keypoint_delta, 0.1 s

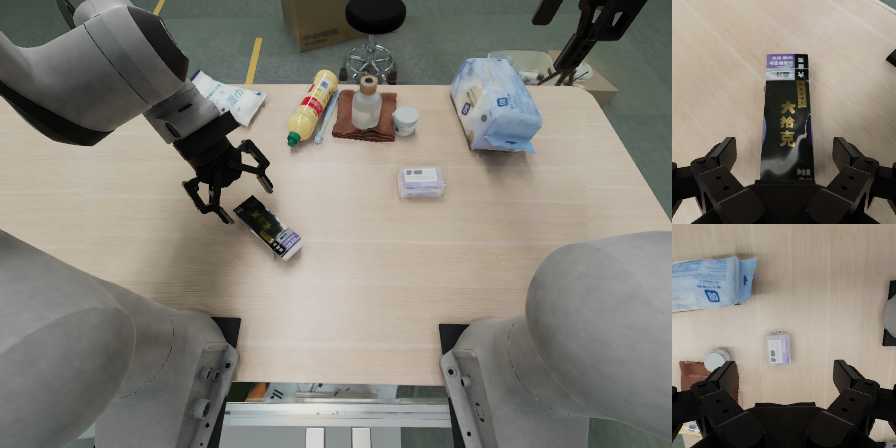R 253 208 359, -1 100 0, -5 0 -100, 85. L -165 471 299, 44 81 -40, -69 1 -73, 85. Camera 521, -1 88 48, 100 1 0

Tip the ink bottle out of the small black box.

L507514492494502502495504501
